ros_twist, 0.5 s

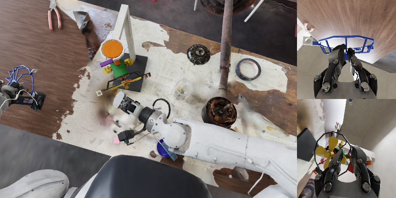R 340 155 242, 31 93 -19, -22 26 94, 22. L 289 598 151, 46 34 -82, -89 17 -42, 3. Camera 203 4 833, 27 7 -96, 26 -97 0

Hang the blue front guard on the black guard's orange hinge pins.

right_twist: {linear: {x: -0.042, y: 0.042, z: 0.028}, angular: {x: 0.25, y: 0.66, z: -0.08}}
right_gripper: {position: 0.015}
left_twist: {linear: {x: 0.009, y: -0.114, z: 0.065}, angular: {x: -0.34, y: -0.17, z: 0.63}}
left_gripper: {position: 0.000}
